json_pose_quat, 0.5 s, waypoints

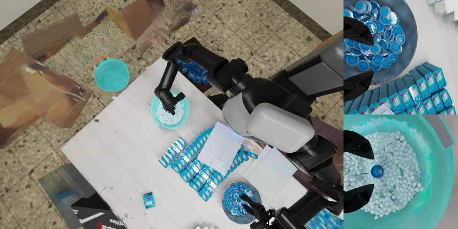R 238 -373 69, 0 -1 -100, 9 100 -1, 58. L 329 457 154, 20 -28 -94, -40 -90 19, 59. Camera 361 -219 1190, -10 -10 -99, -72 69 0
{"right": {"position": [0.238, -0.373, 0.069], "rotation": [0.001, -0.045, -0.999, 0.003], "gripper": 0.058}, "left": {"position": [0.329, 0.457, 0.154], "rotation": [0.121, 0.966, -0.189, 0.129], "gripper": 0.059}}

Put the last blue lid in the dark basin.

{"right": {"position": [0.241, -0.374, 0.039], "rotation": [-0.001, -0.042, -0.999, 0.002]}, "left": {"position": [0.329, 0.458, 0.154], "gripper": 0.060}}
